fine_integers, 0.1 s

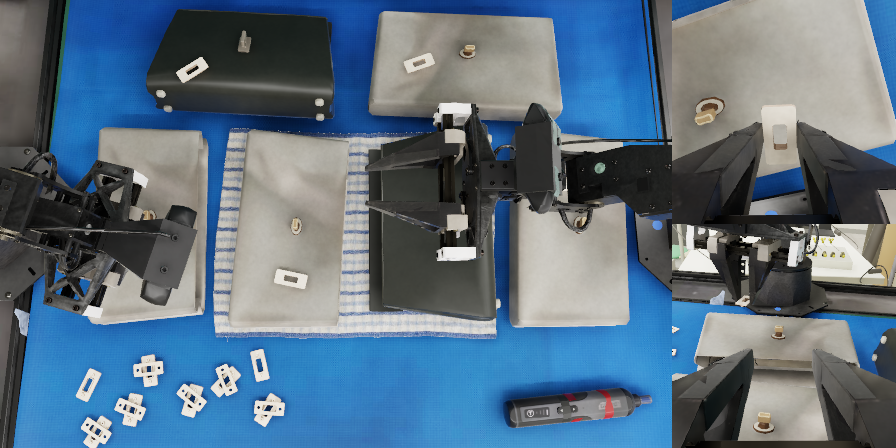R 3 -23 211, -2 100 -1, 100 2 9, 31. L -52 253 118, -2 -8 -100, -97 25 0, 17. Camera -159 12 778, 21 1 -98, 1 -100 -1
328,-2271,21112,-11647,-12886,-12544,3063,-5236,25278,11759,18833,-24288,836,1658

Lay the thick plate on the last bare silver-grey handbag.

-158,-2669,21023,-12173,-12309,-11952,3060,-5597,26182,9559,19050,-25289,-166,100
